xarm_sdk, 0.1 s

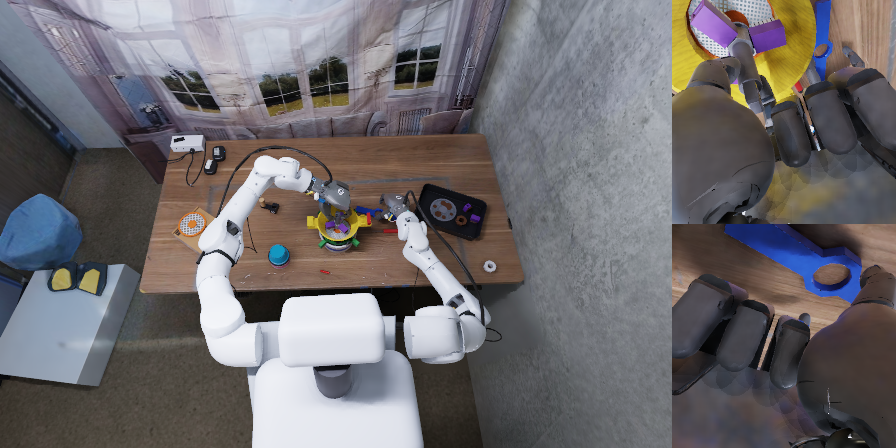R 589 -211 33, 8 20 -98, -94 33 -1, 64, tips -59 -132 232, -56 -210 233, -17 -148 130, 6 -146 128, 25 -145 122. L 491 -33 173, 13 8 -99, 25 -97 -5, 17, tips -75 152 217, -76 177 217, -37 148 124, -17 150 123, 3 155 118. Camera -130 -5 1335, 46 -2 -89, -5 -100 -1
right.set_servo_cartesian([588.5, -211.4, 32.8, -179.3, 12.5, -108.9])
right.set_gripper_position(574)
right.move_thumb(-59.3, -131.7, 231.6)
right.move_index(-55.9, -209.7, 233.1)
right.move_middle(-17.3, -147.5, 129.9)
right.move_ring(6.2, -146.5, 127.8)
right.move_little(25.0, -145.1, 122.1)
left.set_servo_cartesian([491.4, -33.0, 172.7, -177.2, -8.2, 13.9])
left.set_gripper_position(152)
left.move_thumb(-75.2, 151.9, 216.9)
left.move_index(-76.3, 177.3, 217.4)
left.move_middle(-36.6, 148.3, 124.4)
left.move_ring(-17.0, 150.2, 123.3)
left.move_little(2.7, 154.8, 118.0)

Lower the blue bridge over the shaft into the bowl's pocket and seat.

right.set_servo_cartesian([588.4, -209.9, 12.4, -179.8, 12.6, -109.3])
right.set_gripper_position(566)
right.move_thumb(-58.9, -132.5, 231.6)
right.move_index(-55.8, -209.3, 233.1)
right.move_middle(-17.3, -147.6, 129.8)
right.move_ring(6.2, -146.3, 127.9)
left.set_servo_cartesian([489.8, -33.1, 162.5, -177.2, -8.2, 13.9])
left.set_gripper_position(0)
left.move_thumb(-75.1, 151.9, 217.0)
left.move_middle(-36.6, 148.2, 124.5)
left.move_ring(-17.0, 150.2, 123.4)
